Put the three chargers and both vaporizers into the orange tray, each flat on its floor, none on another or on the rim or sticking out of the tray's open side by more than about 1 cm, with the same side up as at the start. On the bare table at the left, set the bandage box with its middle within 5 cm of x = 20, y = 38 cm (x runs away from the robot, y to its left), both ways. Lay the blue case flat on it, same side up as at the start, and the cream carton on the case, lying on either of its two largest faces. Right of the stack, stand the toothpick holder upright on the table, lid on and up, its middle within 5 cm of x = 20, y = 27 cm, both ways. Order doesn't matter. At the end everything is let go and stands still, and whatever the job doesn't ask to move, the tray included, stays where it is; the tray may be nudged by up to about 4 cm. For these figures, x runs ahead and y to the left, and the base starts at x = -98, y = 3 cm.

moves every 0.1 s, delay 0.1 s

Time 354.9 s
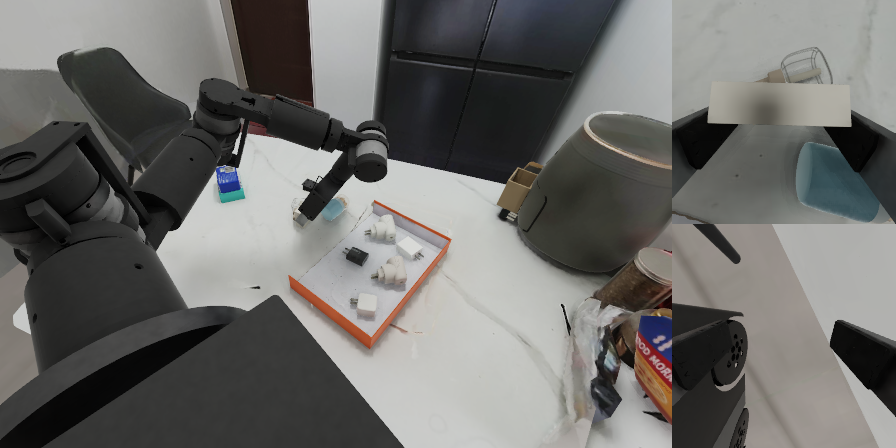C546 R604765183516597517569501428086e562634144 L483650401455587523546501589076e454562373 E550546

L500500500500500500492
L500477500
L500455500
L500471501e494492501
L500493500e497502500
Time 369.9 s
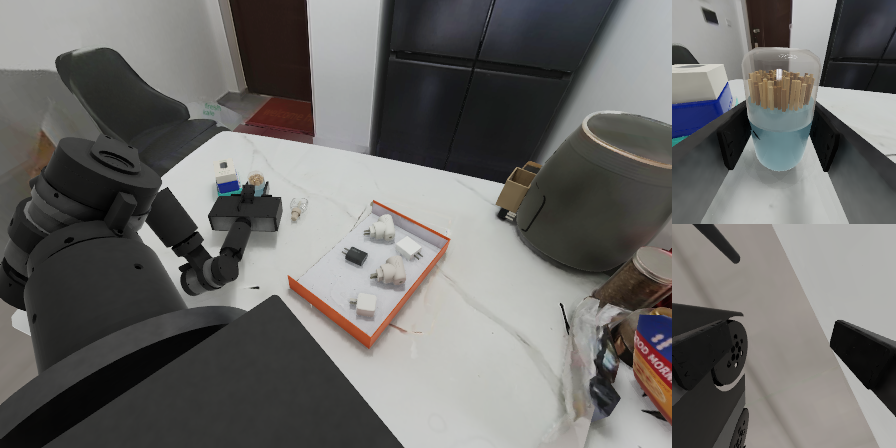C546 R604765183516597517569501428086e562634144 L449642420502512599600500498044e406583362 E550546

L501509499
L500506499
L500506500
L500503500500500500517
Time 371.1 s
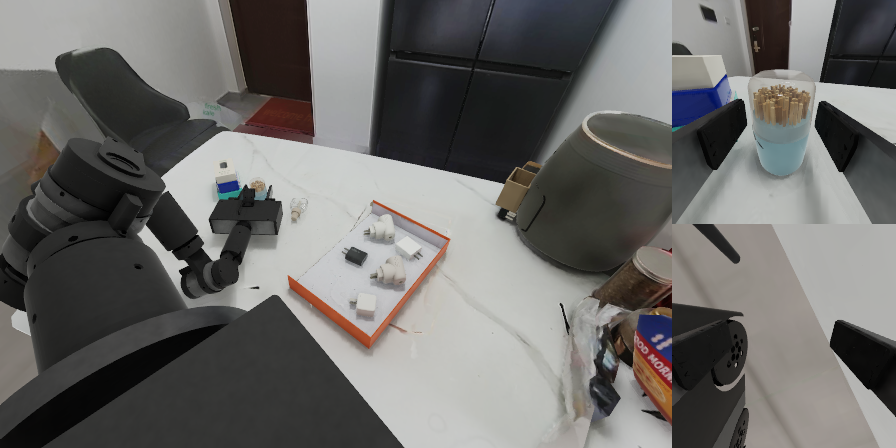C546 R604765183516597517569501428086e562634144 L449642420502513599600501498060e404583361 E550546

L499459501
L499457501500499500526
L499455501500499500526
L500474500500500499506
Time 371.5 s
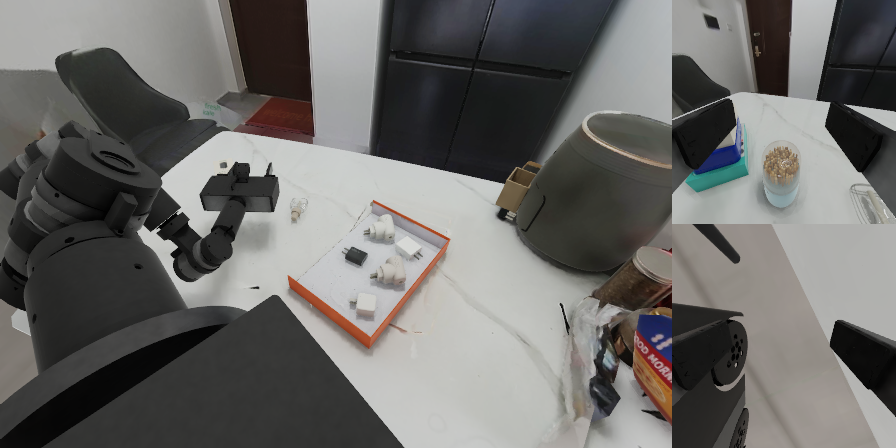C546 R604765183516597517569501428086e562634144 L449623420501512599600500499083e397573359 E550546

L498497498
hold
hold
hold
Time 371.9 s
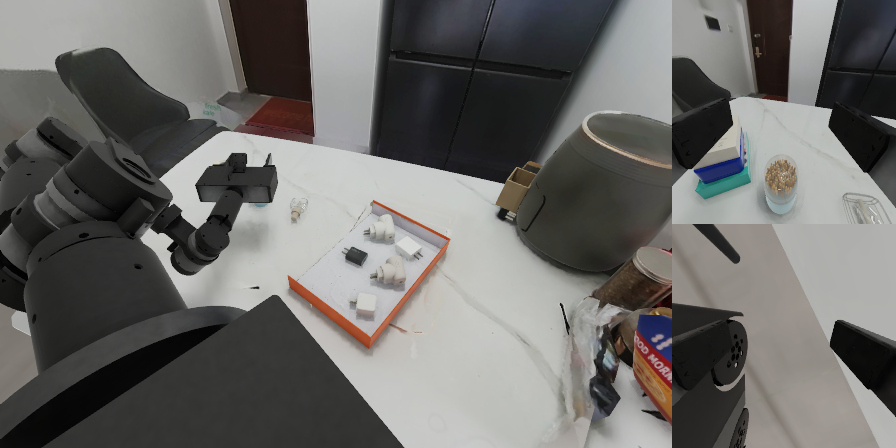C546 R604765183516597517569501428086e562634144 L448619420501513599600500499086e393571357 E550546

hold
hold
hold
hold
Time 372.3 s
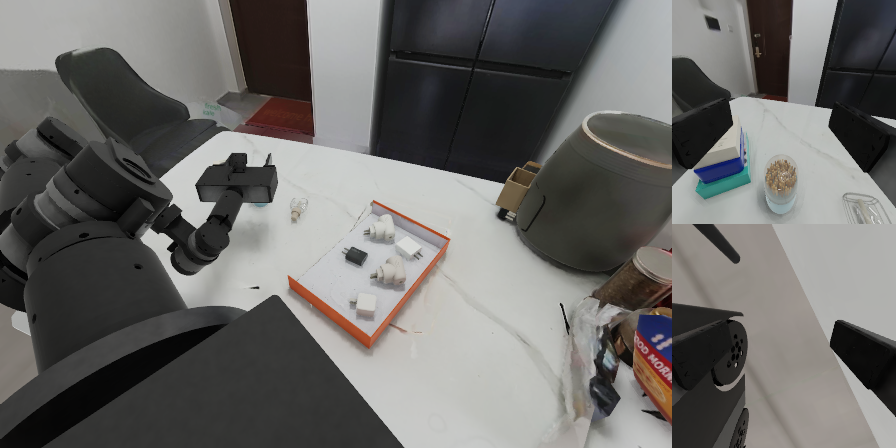C546 R604765183516597517569501428086e562634144 L448619420501513599600500499086e393571357 E550546

hold
hold
hold
hold
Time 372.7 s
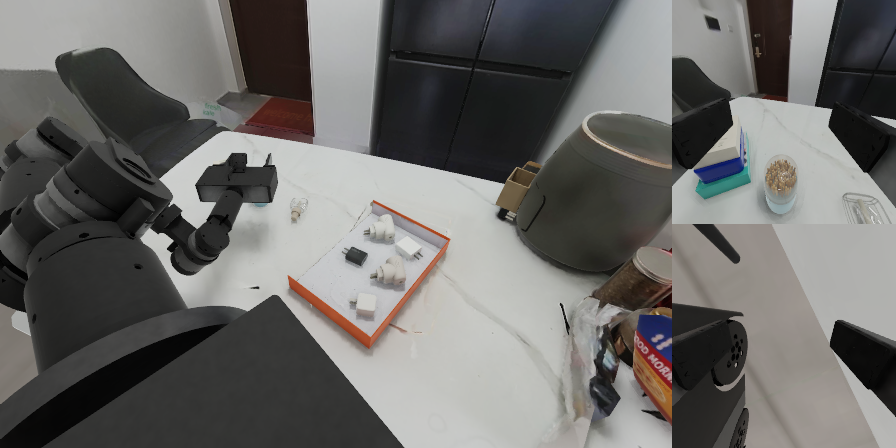C546 R604765183516597517569501428086e562634144 L448619420501513599600500499086e393571357 E550546

hold
hold
hold
hold
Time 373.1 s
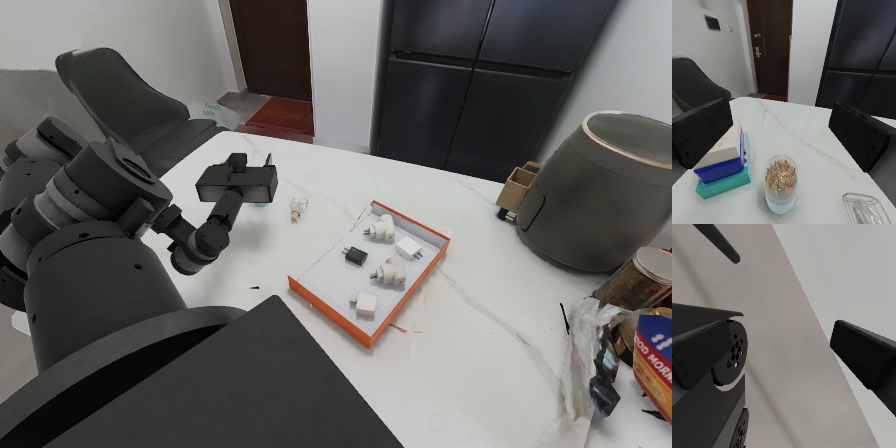C546 R604765183516597517569501428086e562634144 L448619420501513599600500499086e393571357 E550546

done
